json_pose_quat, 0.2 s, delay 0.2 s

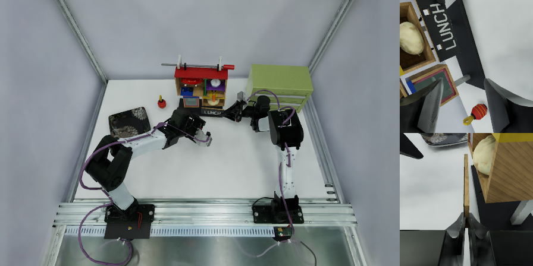R 462 -95 78, 12 99 0, 99 -12 3, 6. L 390 40 116, 57 -55 -61, -51 34 -79, 58. Camera -174 2 951, 51 1 -86, 1 -100 -1
{"right": {"position": [0.462, -0.095, 0.078], "rotation": [0.461, -0.521, -0.477, -0.538], "gripper": 0.006}, "left": {"position": [0.390, 0.040, 0.116], "rotation": [0.147, -0.396, 0.805, -0.417], "gripper": 0.058}}

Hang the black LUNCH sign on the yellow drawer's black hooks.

{"right": {"position": [0.472, -0.098, 0.076], "rotation": [0.462, -0.516, -0.477, -0.541], "gripper": 0.000}}
